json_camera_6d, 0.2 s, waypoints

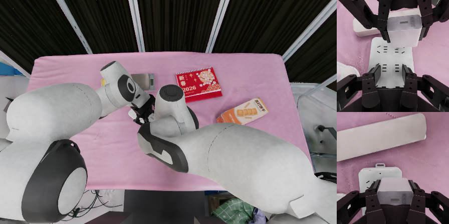R -26 96 818, -10 46 88, -63 65 -42, 47. L -64 48 862, 47 66 59, -64 71 -29, 40. Camera 873, 0 -35 -94
{"right": {"position": [-0.026, 0.096, 0.818], "rotation": [0.766, 0.602, -0.226, -0.634, 0.650, -0.419], "gripper": 0.047}, "left": {"position": [-0.064, 0.048, 0.862], "rotation": [0.610, 0.245, -0.753, -0.639, 0.714, -0.285], "gripper": 0.040}}

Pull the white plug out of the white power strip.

{"right": {"position": [-0.029, 0.098, 0.829], "rotation": [0.768, 0.600, -0.224, -0.631, 0.652, -0.420], "gripper": 0.007}, "left": {"position": [-0.065, 0.058, 0.890], "rotation": [0.614, 0.259, -0.745, -0.639, 0.717, -0.278], "gripper": 0.040}}
